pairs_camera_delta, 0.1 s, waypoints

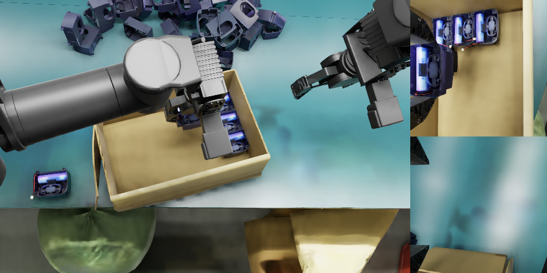R 239 -99 778, -13 19 97, -95 24 -18, 107. L -30 -52 781, -13 18 98, -95 24 -17, 75. Camera 850, 8 -38 -92

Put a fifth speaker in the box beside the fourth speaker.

R: position x=+0 y=+0 z=-1 rotation rx=+0.3 ry=+0.2 rz=-0.3 grip=+1 | L: position x=-7 y=+35 z=+71 rotation rx=-1.2 ry=-0.3 rz=+0.6 grip=-35
